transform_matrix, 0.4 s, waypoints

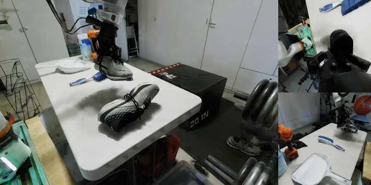R 457 17 187, -44 4 -90, 88 -21 -43, 22. Camera 134 -600 403, 58 63 -51, 73 -69 -3
matrix: 0.209 0.876 -0.436 0.457 0.976 -0.213 0.040 0.017 -0.058 -0.434 -0.899 0.187; gripper: 0.022

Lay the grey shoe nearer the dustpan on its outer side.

matrix: 0.712 0.420 -0.563 0.518 0.688 -0.578 0.438 0.021 -0.142 -0.700 -0.700 0.185; gripper: 0.000
